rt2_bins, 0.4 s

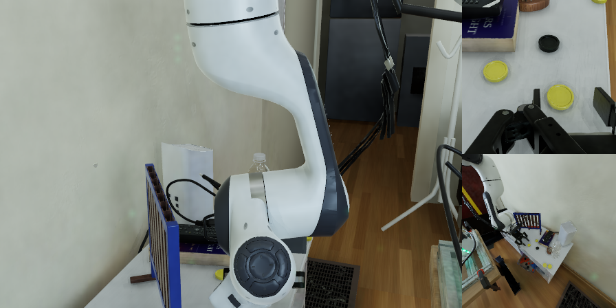R 371 -198 34, 22 -79 -58, -96 -26 0, 59. Camera 164 537 524, 33 -89 -30, -94 -35 0

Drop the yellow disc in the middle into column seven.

0 129 125 126 128 128 128 87
